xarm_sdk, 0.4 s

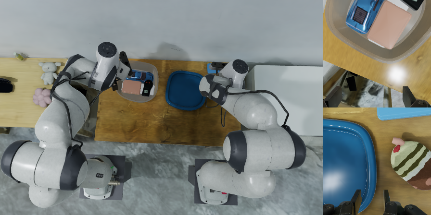R 447 -277 94, 0 13 -99, 0 -99 -13, 36. L 450 249 196, -1 16 -99, -92 -40 -5, 88. Camera 69 -19 1358, 21 0 -98, 4 -100 0
right.set_servo_cartesian([446.7, -277.0, 94.0, -172.7, -0.1, 0.1])
right.set_gripper_position(350)
left.set_servo_cartesian([450.1, 248.6, 196.1, -177.1, 8.6, -66.3])
left.set_gripper_position(850)

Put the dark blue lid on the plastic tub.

right.set_servo_cartesian([451.5, -270.8, 89.1, -172.2, 0.4, -1.3])
right.set_gripper_position(347)
left.set_servo_cartesian([441.0, 282.4, 235.6, -177.8, 5.4, -50.0])
